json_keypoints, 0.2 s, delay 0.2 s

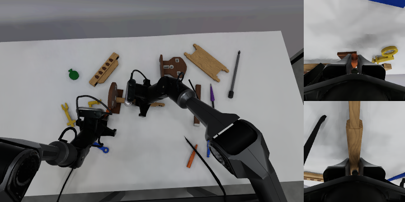R 422 79 29, 8 55 -83, -99 14 0, 18. L 358 195 36, 66 -22 -72, 31 95 -2, 12. Camera 177 18 774, 31 -1 -95, -3 -100 0
{"right": {"points": [412.9, 13.2, 129.5, 440.7, 76.0, 29.3, 403.3, 81.3, 29.3]}, "left": {"points": [278.8, 221.9, 122.9, 362.4, 210.3, 36.1, 352.6, 179.8, 36.6]}}

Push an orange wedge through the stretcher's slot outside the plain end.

{"right": {"points": [413.4, 11.7, 128.4, 433.1, 76.3, 28.6, 410.4, 79.3, 28.7]}, "left": {"points": [272.3, 213.2, 124.7, 356.7, 201.9, 39.6, 351.9, 182.5, 39.8]}}
